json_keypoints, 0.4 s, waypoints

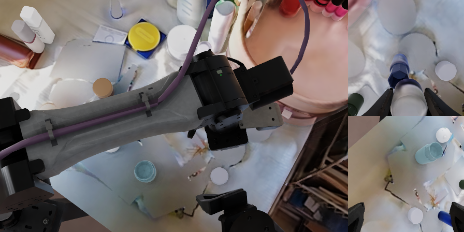R 80 -88 162, 12 58 -80, 88 32 36, 87. L 261 -94 120, 5 -21 -98, -92 -39 4, 29. Camera 112 -25 704, 25 6 -97, 23 -97 0
{"right": {"points": [65.0, -158.6, 258.2, 32.9, -105.3, 142.5, 126.4, -71.5, 181.4]}, "left": {"points": [255.7, -68.3, 237.1, 238.4, -103.7, 121.1, 283.9, -84.3, 119.0]}}

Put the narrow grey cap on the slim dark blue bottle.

{"right": {"points": [65.1, -158.5, 258.2, 32.5, -105.5, 142.3, 126.8, -71.4, 181.4]}, "left": {"points": [258.9, -67.0, 240.2, 261.9, -98.3, 124.0, 280.1, -90.1, 124.0]}}
